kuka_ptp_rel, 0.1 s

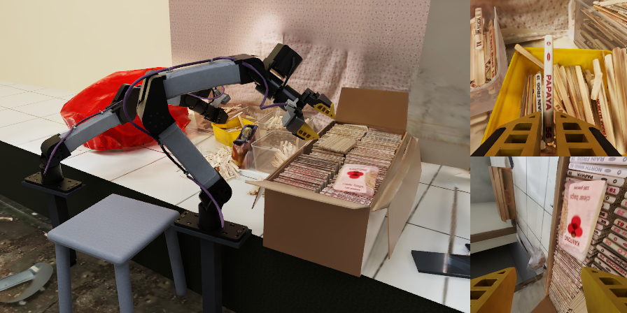R joints -43 55 63 -48 33 114, 133 -549 306, 9 -84 -54, -7 53 -84, 56. L joints -24 161 148 -19 1 1, 660 1 99, 77 -37 -53, -43 -90 0, 8. Camera -809 -776 614, 83 41 -38, 45 -90 0

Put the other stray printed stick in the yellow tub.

R: GRIP(56.5)
L: PTP_REL {A1 -0.02, A2 0.14, A3 -0.29, A4 0.08, A5 -0.03, A6 0.00}
L: GRIP(0.0)
